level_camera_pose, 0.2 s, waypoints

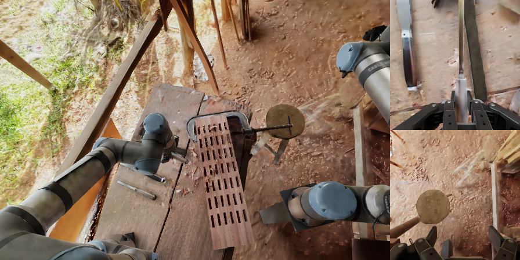R 593 702 550, 12 98 14, 96 -8 -28, 88. L -177 886 307, 0 100 -1, 47 1 88, 23. Camera 958, -7 90 44, 100 8 0
R648676387512598514596492472088 L456722327500600499547501588023

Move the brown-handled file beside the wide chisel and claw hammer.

L455735319500600499545501589000
